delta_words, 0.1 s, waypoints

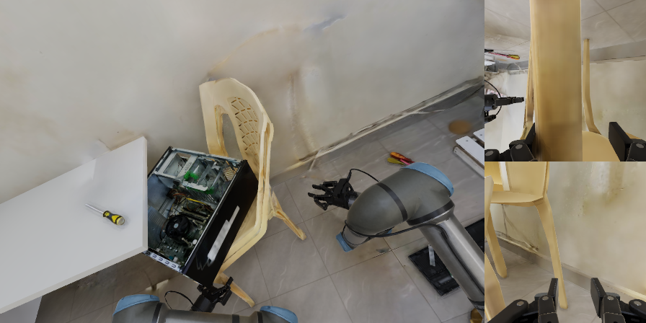R -60 1032 673, -81 14 56, 57 0 82, 40. L -483 1063 373, 49 20 85, -87 9 48, 76. Camera 1349, -27 71 65, 94 35 0

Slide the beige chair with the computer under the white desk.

R up 1 tipaway 0 L left 6 up 1 tipaway 0 open 1
